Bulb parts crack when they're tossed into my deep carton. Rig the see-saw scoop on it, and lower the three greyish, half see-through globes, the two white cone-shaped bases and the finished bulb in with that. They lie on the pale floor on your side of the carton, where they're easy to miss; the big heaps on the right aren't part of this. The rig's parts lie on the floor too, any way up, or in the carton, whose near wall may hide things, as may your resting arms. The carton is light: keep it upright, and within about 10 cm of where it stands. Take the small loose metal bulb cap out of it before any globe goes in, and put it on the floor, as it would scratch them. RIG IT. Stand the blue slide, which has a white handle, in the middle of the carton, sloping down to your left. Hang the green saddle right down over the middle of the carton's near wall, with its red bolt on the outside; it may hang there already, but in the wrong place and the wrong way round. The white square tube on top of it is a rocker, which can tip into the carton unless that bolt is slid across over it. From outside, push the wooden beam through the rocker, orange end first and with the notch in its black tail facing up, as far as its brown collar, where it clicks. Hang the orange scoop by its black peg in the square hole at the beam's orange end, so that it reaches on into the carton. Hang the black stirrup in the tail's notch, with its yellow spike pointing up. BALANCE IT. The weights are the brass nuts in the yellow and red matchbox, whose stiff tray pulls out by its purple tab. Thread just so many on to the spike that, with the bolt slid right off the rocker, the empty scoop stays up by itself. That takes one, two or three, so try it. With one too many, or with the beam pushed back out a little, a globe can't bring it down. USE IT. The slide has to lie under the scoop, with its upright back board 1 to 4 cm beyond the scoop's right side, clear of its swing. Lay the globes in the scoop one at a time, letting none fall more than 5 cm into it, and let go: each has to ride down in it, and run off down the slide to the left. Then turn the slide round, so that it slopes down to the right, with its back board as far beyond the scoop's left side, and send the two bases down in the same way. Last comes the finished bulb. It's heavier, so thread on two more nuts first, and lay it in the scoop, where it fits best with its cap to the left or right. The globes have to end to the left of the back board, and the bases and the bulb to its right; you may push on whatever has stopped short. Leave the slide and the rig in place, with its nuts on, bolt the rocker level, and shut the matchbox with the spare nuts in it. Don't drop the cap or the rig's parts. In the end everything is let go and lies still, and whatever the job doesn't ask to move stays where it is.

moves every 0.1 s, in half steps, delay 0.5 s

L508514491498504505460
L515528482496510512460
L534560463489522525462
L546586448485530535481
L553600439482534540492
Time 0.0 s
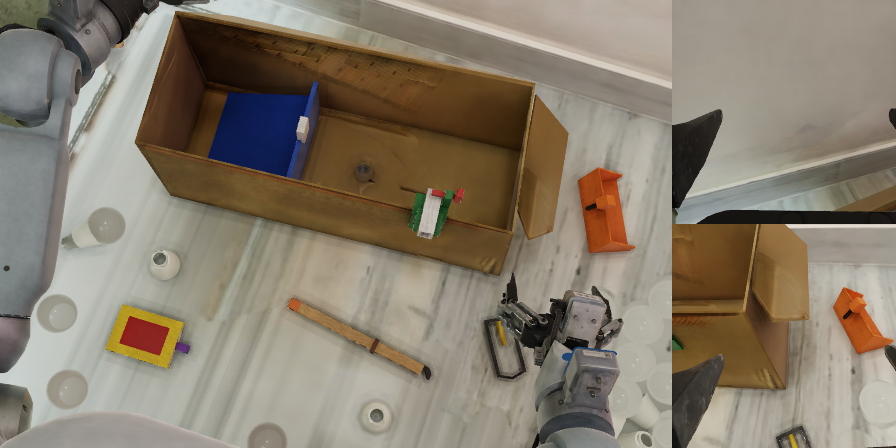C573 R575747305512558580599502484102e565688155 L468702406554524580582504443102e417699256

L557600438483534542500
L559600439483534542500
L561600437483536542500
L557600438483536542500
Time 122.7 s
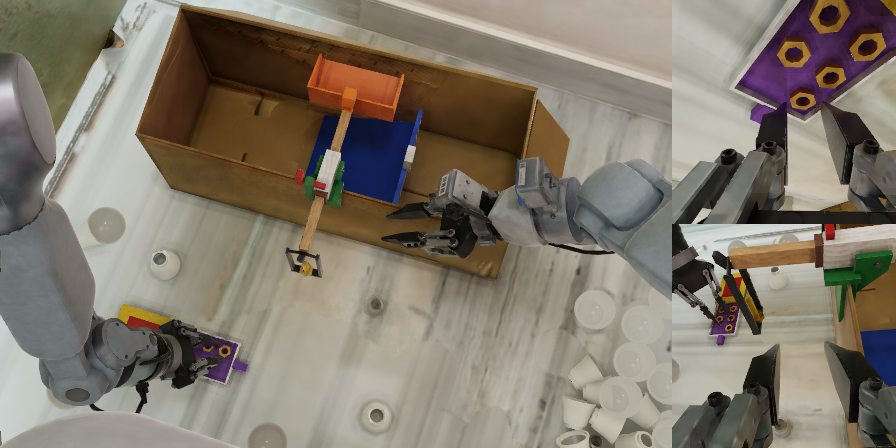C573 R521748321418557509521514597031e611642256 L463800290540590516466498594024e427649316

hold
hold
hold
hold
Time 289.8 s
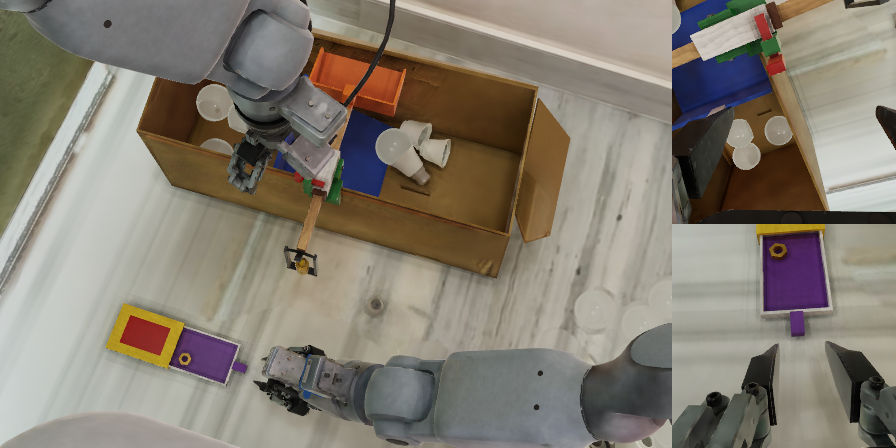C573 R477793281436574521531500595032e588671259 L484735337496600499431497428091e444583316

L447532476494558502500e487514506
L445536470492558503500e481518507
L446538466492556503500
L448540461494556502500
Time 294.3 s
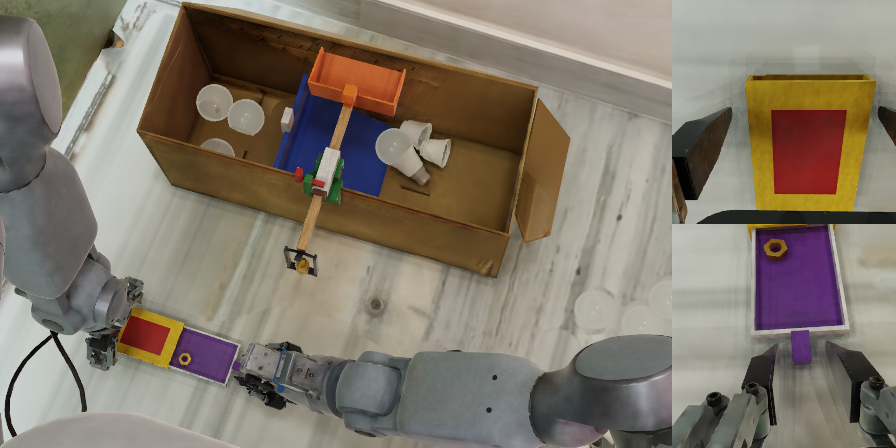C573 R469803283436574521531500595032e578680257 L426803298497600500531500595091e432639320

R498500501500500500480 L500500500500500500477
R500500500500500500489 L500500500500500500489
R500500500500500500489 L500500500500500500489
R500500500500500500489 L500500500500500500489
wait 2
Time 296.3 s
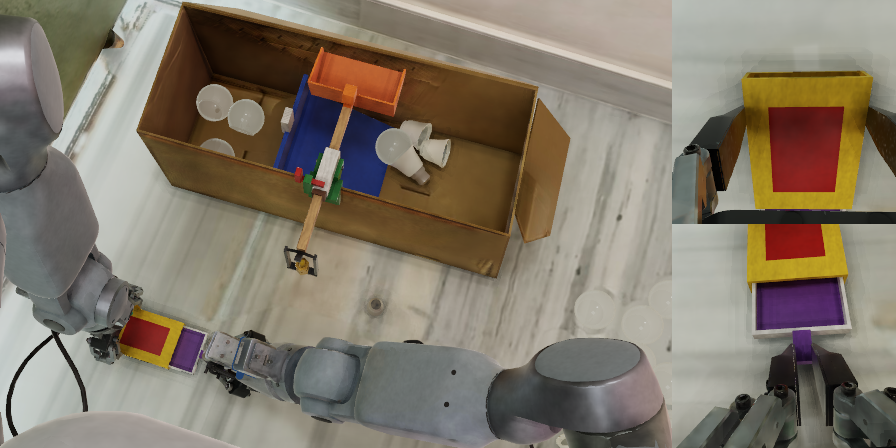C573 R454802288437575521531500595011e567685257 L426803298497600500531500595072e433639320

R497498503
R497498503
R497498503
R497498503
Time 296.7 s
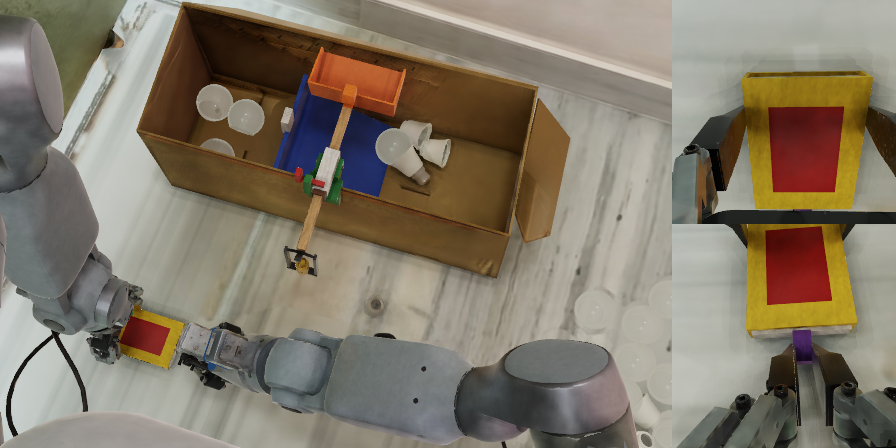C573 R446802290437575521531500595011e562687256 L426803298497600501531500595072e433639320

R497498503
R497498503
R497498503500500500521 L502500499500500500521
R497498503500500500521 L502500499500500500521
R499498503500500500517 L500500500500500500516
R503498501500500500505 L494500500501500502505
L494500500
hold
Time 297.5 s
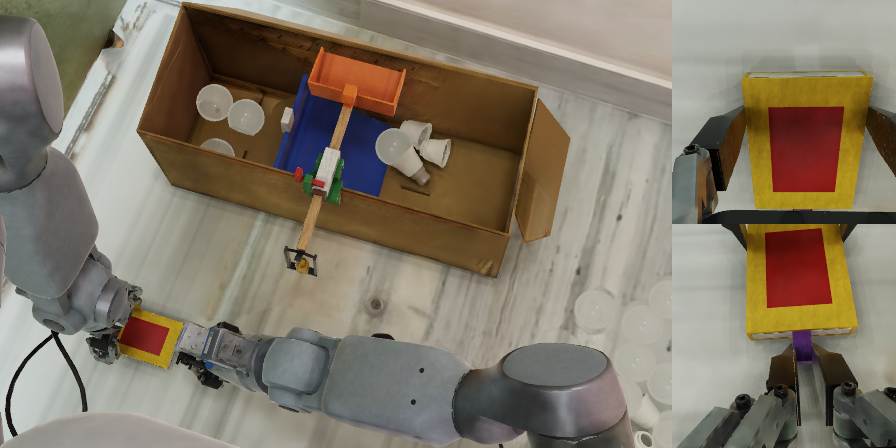C573 R446802291437575520531500595014e561688256 L426803298498600500531500595075e433639320

hold
R509488497 L497484499
R519476493 L499468498
R527466493 L501454502
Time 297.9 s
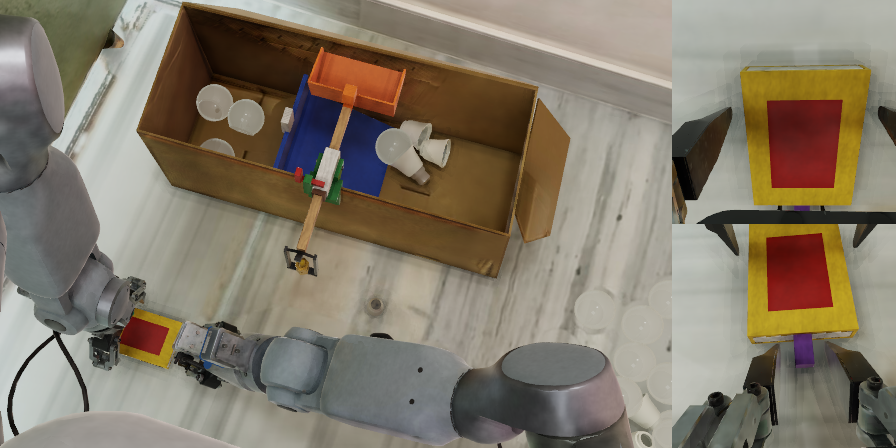C573 R446802291436574520531500595031e562687256 L427803298497600501531500595091e433639320

R528458490e555492487 L501448502e470448504
R525462492e549496481 L501454502e465454502
R514468493 L506464498
R503482490 L506482500
R499494498 L500494500
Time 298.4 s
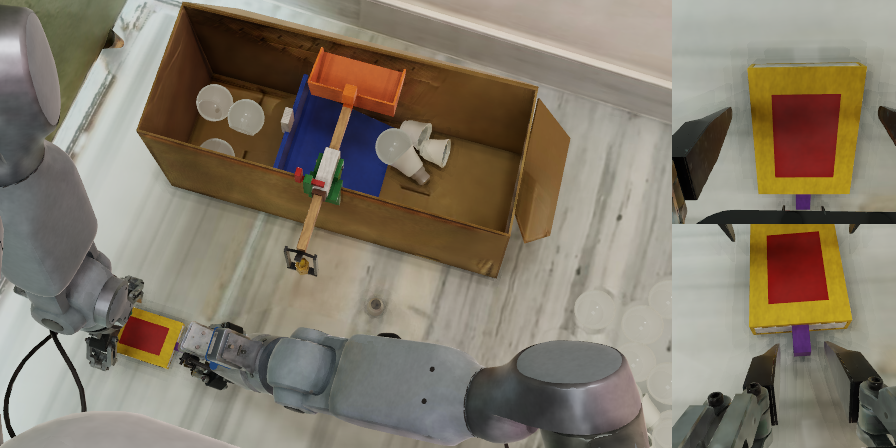C573 R450798290437575520531500595031e567686256 L427798297497600501531500595091e432635321

hold
hold
hold
hold
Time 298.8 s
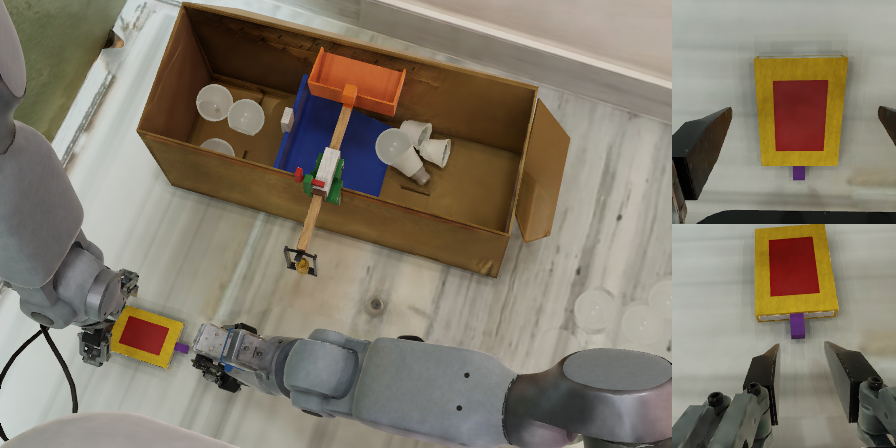C573 R454793288436575520531501595031e574685254 L427791298497600501531500595091e428628322

hold
hold
hold
hold
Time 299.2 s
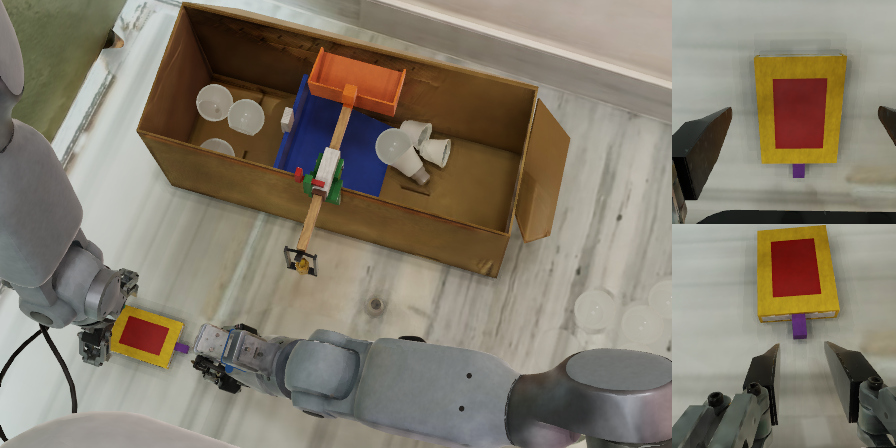C573 R454793288436575520531501595031e574685254 L427790298497600501531500595091e428627322

hold
hold
hold
hold
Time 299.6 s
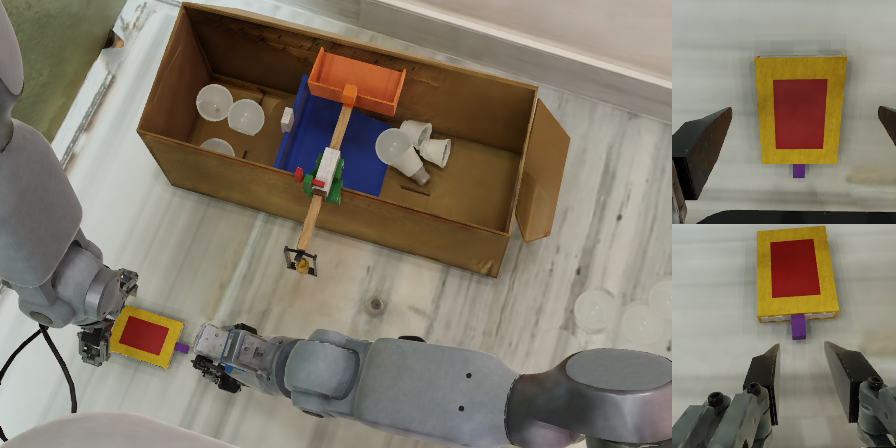C573 R454793288436575520531500595031e574685254 L427790298497600501531500595091e428627322

hold
hold
hold
hold
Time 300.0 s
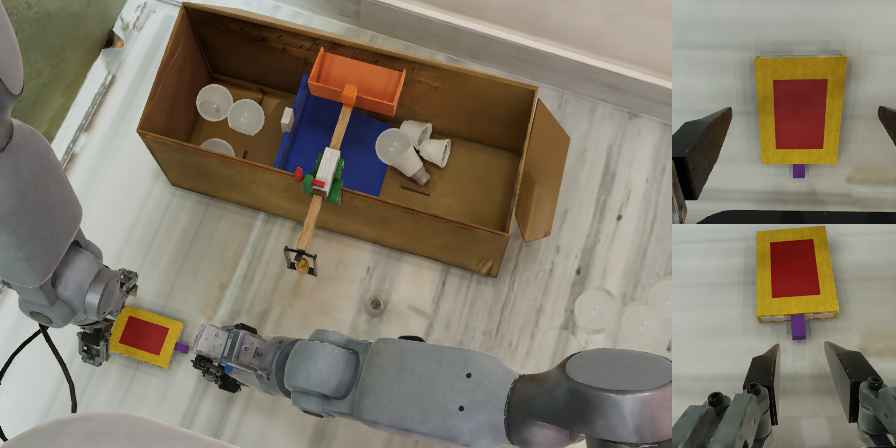C573 R454793288436575520531500595031e574685254 L427790298497600501531500595091e428627322

done
